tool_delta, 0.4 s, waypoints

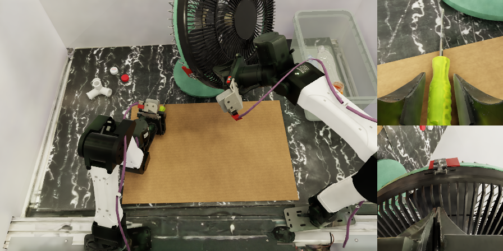R 45 642 542, -85 45 27, -41 -89 20, 0. L -154 921 586, 26 16 95, 96 0 -27, 33. Camera 942, -4 86 50, 100 5 0

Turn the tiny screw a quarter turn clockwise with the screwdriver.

R500500499500500500500 L500500500500499500495
